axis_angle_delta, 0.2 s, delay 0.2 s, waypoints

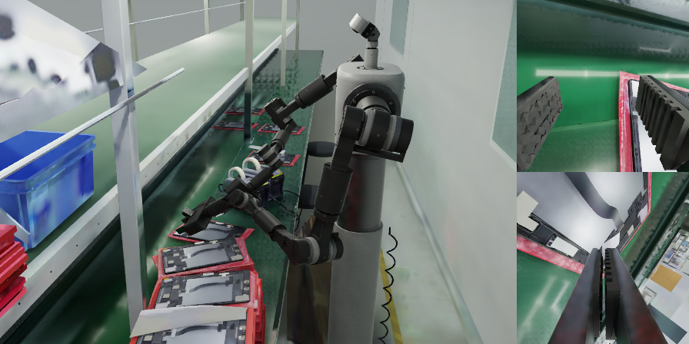R 531 -78 77, 73 19 -65, 52 47 72, 2. L 644 118 95, 77 -29 -57, -15 -95 28, 50. Camera 125 1767 930, 13 -93 -34, -99 -14 0

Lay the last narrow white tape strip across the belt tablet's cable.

right position: 3.2 1.1 -0.2; rotation: -0.14 0.47 0.87 12.3; gripper: 0.0
left position: -0.2 -0.1 -0.3; rotation: 0.82 0.39 0.42 1.0; gripper: 4.8
